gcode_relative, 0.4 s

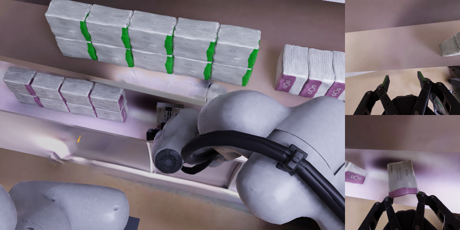R 389 177 29, 63 15 -76, 22 -98 -1, 68. L 347 658 404, 48 0 -88, 2 -100 1, 88. Camera -120 53 1046, 49 10 -87, 21 -98 0

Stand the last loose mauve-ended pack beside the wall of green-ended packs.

T1 G91 G1 X-10.6 Y-0.2 Z22.0 A0.0 B0.0 C0.0 S27.1
